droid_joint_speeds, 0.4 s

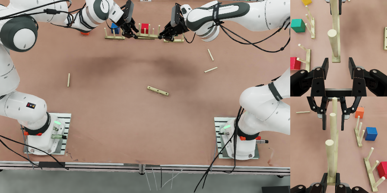R joints -36 34 74 -130 28 169 -85, 487 -90 203, 7 73 -68, 99 -10 0, 17. L joints -12 21 -26 -113 -45 144 96, 496 50 204, -6 -62 -78, -99 11 -1, 42. Camera -315 0 1169, 40 -1 -91, 2 -100 2

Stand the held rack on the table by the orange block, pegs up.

[0.00, 0.00, 0.00, 0.00, 0.00, 0.00, 0.00, 1.00, 0.00, 0.01, 0.00, 0.00, 0.00, 0.00, 0.00, 0.52]
